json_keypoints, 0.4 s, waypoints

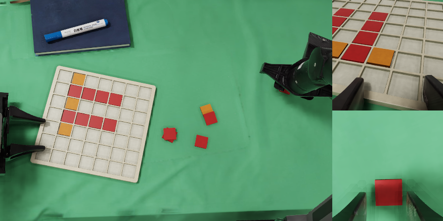R 335 -391 23, 21 -7 -98, -36 -93 -1, 34. L 229 147 16, 3 -94 -34, -100 -4 2, 50. Camera 2 -6 865, 31 -12 -94, -4 -99 11
{"right": {"points": [310.0, -382.4, 140.4, 344.7, -365.8, 23.5, 325.0, -416.5, 23.1]}, "left": {"points": [224.4, 259.9, 57.1, 193.6, 145.8, 16.4, 263.5, 148.8, 15.3]}}

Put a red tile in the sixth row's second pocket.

{"right": {"points": [303.5, -380.9, 128.4, 337.1, -364.8, 11.2, 317.6, -415.4, 11.1]}, "left": {"points": [224.9, 267.0, 42.2, 193.4, 158.0, -10.6, 263.7, 161.2, -12.1]}}
